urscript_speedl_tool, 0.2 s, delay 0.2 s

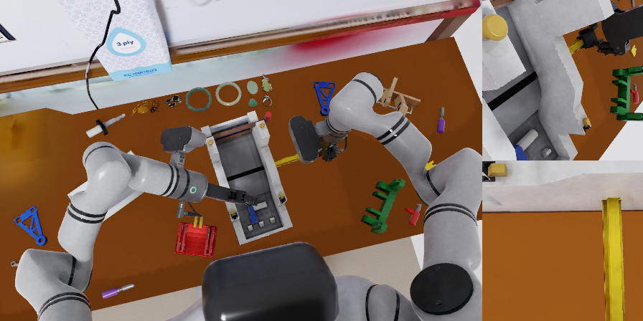R 201 917 270, -1 100 0, -33 0 95, 22. L 15 794 120, 71 70 -7, 68 -71 -19, 20. Camera 975, 0 97 25, 100 0 0

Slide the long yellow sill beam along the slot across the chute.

speedl(in_tool([0.014, 0.003, 0.000, 0.00, 0.00, 0.00]), a=5) # right
rq_move(255) # right
speedl(in_tool([0.000, 0.000, 0.000, 0.00, 0.00, 0.00]), a=5) # left
rq_move(174) # left
